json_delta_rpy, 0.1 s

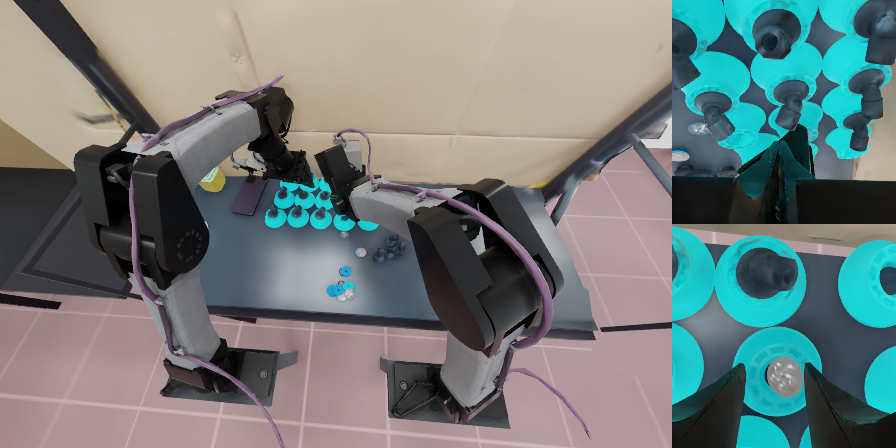R 445 -20 42, 73 -5 -68, 2 -99 10, 35. L 432 93 96, 13 -16 -98, 97 -17 16, 0. Camera 66 -19 587, 46 6 -89, 7 -100 -3

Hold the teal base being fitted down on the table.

{"right": {"position": {"x": 0.1, "y": -0.7, "z": 0.1}, "rotation": {"roll": 0.6, "pitch": -0.2, "yaw": -0.1}, "grip": 0.39}}
